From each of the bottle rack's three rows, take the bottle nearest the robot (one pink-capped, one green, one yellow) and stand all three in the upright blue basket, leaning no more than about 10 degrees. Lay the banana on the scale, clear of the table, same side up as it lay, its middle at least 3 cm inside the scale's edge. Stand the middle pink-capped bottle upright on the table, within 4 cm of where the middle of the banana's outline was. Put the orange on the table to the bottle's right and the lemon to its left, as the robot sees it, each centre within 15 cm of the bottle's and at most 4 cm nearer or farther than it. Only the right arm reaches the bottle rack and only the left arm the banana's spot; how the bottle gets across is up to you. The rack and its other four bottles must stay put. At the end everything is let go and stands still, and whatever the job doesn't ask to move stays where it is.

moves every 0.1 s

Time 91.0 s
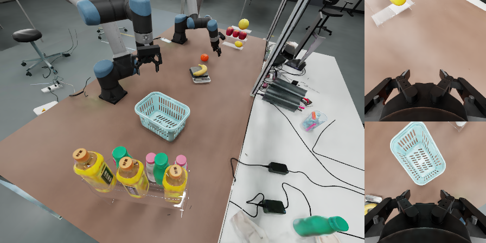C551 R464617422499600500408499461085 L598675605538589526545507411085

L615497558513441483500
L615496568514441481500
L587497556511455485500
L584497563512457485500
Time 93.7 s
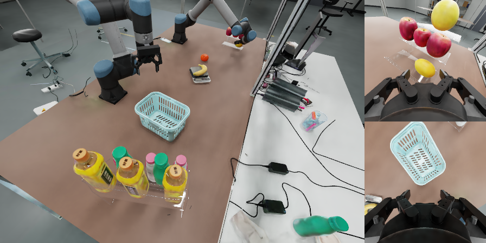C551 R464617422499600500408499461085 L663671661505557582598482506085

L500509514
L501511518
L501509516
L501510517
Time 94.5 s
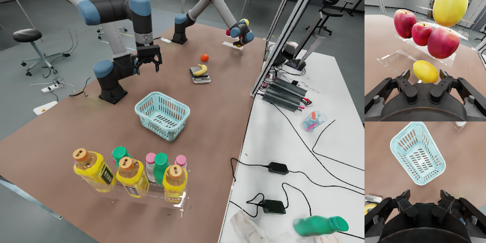C551 R464617422499600500408499461085 L663677669505557582598482506085

L501506514
L501504510
L500501507
L500500504
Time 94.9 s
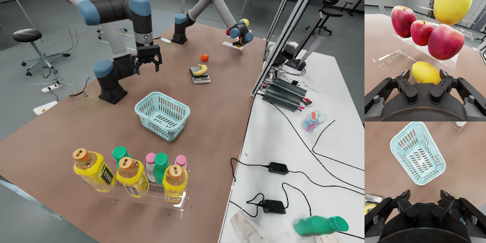C551 R464617422499600500408499461085 L663679671505557582598482506085

L500500504500500500460
L501499503500500500460
L501499503500500500460
L501498502
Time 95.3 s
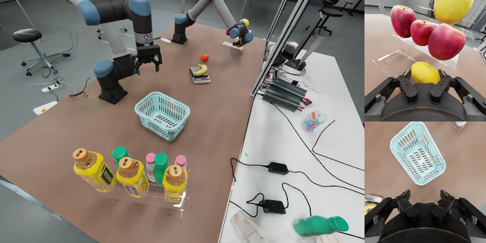C551 R464617422499600500408499461085 L663679672505557582598482506073

L501498502500500500460
L501498502500500500460
L501494498500500500460
L500489493500500500460
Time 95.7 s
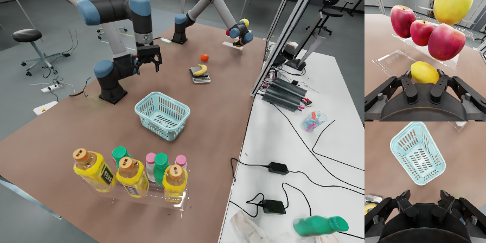C551 R464617422499600500408499461085 L663679672505556582598483506069

L500485489
L500482485
L500480483
L499479482
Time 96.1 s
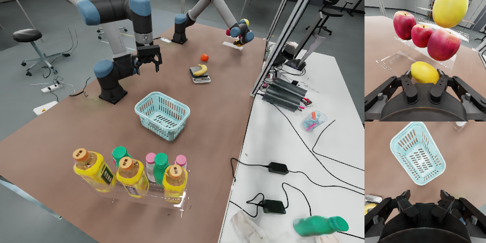C551 R464617422499600500408499461085 L663676670505556583598483506069

L499478482
L499479483
L500484487
L500488490
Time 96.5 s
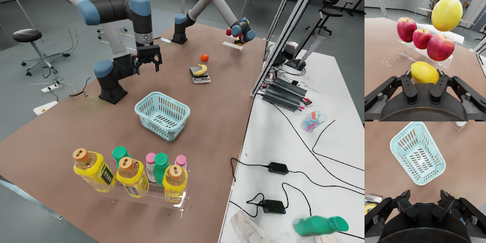C551 R464617422499600500408499461085 L662672666505556583598483506069

L500492493
L501494495
L501495496
L501496497
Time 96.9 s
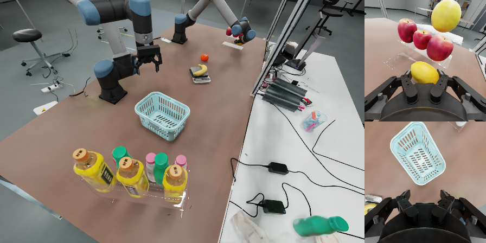C551 R464617422499600500408499461085 L662671666505556583598483506069

L500496497
L500497498
L500498499
hold
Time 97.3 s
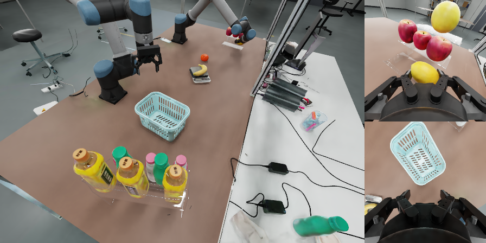C551 R464617422499600500408499461085 L662670665505557582598482506069

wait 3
L492503496
L470508482499500500490
L437516466498500500490
L399523452
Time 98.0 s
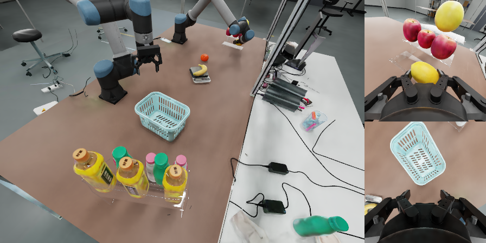C551 R464617422499600500408499461085 L656671661505557582598482506069

L410520460
L386523460498501501490
L368524468
L391519477
